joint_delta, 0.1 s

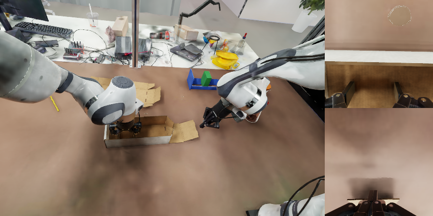R joints 12 13 6 -143 50 153 58, 429 -335 59, -5 38 -92, -100 -6 2, 1. L joints -46 38 -4 -108 6 146 -57, 405 50 9, -1 1 -100, 6 -100 -1, 70. Camera 3 2 717, 63 -16 -76, -9 -99 13

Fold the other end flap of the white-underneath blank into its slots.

R478562526519588537400501 L495527505511504521493501
